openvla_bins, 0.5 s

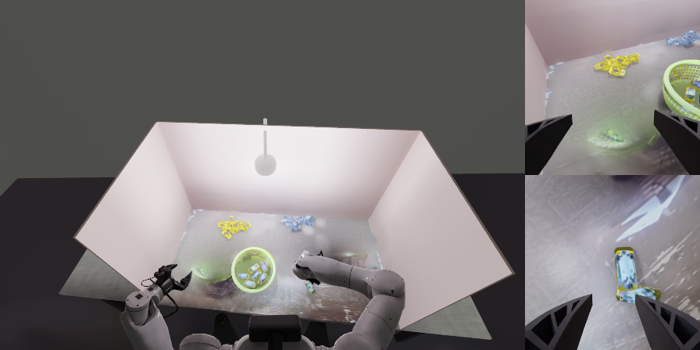R 226 517 1207, 20 53 83, 69 52 -50, 41. L -369 438 1096, 33 -18 93, 92 30 -27, 90. Camera 1322, -2 -68 -73

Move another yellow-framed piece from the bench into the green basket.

140 136 134 129 125 120 116 128 128 128 128 128 128 255
